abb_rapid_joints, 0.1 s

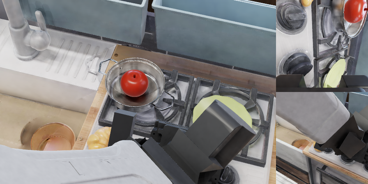R joints -35 82 31 -3 -23 -118, 302 -171 36, 67 2 -74, 74 1 67, 20. Camera 5 -132 595, 54 15 -83, 28 -96 0
MoveAbsJ [-34.8,82.0,31.1,-3.0,-23.5,-117.7], vmax, fine, tool0;
g_MoveTo 20.0;

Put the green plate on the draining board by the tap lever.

MoveAbsJ [-33.9,84.0,31.8,-0.6,-23.2,-116.1], vmax, fine, tool0;
g_MoveTo 19.8;
